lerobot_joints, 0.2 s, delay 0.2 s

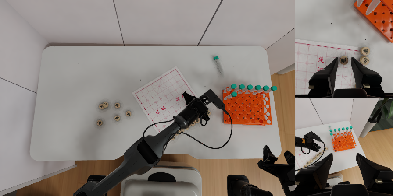R joints -19 24 -34 2 56 -2, 164 -351 272, 72 -17 -67, -24 -97 -2, 67. L joints -48 154 -135 -2 58 3, 369 -148 32, 20 -24 -95, -78 -63 0, 37. Camera 210 92 938, 22 0 -98, -1 -100 0
{"right_j1.pos": -19.4, "right_j2.pos": 24.5, "right_j3.pos": -34.5, "right_j4.pos": 2.3, "right_j5.pos": 55.6, "right_j6.pos": -2.5, "right_grip.pos": 67, "left_j1.pos": -48.3, "left_j2.pos": 154.3, "left_j3.pos": -135.1, "left_j4.pos": -2.5, "left_j5.pos": 57.8, "left_j6.pos": 3.5, "left_grip.pos": 37}

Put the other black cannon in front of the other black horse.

{"right_j1.pos": -19.4, "right_j2.pos": 24.5, "right_j3.pos": -34.5, "right_j4.pos": 2.3, "right_j5.pos": 55.6, "right_j6.pos": -2.5, "right_grip.pos": 68, "left_j1.pos": -42.8, "left_j2.pos": 133.3, "left_j3.pos": -99.8, "left_j4.pos": -3.6, "left_j5.pos": 47.5, "left_j6.pos": 15.1, "left_grip.pos": 39}
